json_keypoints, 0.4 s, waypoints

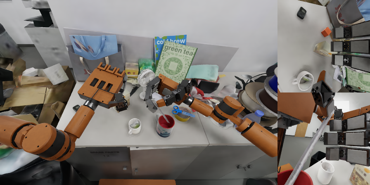R 426 -64 234, -90 42 -10, -39 -67 63, 12, tips -135 -60 124, -122 -84 121, -85 -98 113, -66 -125 102. L 485 87 194, 6 0 -100, 89 45 5, 32, tips -134 63 125, -128 101 124, -103 126 124, -80 151 112. Base. Head 0 46. Camera 85 1 656, 69 0 -72, 1 -100 1
{"right": {"points": [534.0, -115.2, 245.7, 432.0, -53.9, 223.7, 419.8, -75.1, 243.7], "thumb": [-135.2, -59.5, 124.2], "index": [-121.9, -83.9, 120.5], "middle": [-85.5, -97.9, 113.2], "ring": [-66.5, -124.8, 102.2]}, "left": {"points": [477.3, 86.8, 314.2, 507.8, 98.5, 195.9, 461.3, 74.8, 193.1], "thumb": [-134.2, 63.2, 125.2], "index": [-128.3, 100.9, 124.2], "middle": [-103.5, 126.3, 123.5], "ring": [-80.0, 151.1, 112.4]}, "base": [0.0, 0.0, 0.000], "head": [0.000, 0.804]}

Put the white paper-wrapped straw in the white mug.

{"right": {"points": [534.2, -115.4, 226.4, 431.9, -54.6, 204.7, 420.2, -75.0, 224.0], "thumb": [-134.9, -59.5, 124.3], "index": [-121.8, -83.9, 121.1], "middle": [-85.1, -97.6, 113.1], "ring": [-66.2, -124.5, 102.1]}, "left": {"points": [477.2, 86.8, 314.2, 507.4, 98.2, 195.8, 461.8, 75.0, 193.0], "thumb": [-134.3, 64.0, 124.5], "index": [-128.1, 100.7, 124.2], "ring": [-79.4, 150.4, 112.3]}, "head": [0.000, 0.802]}
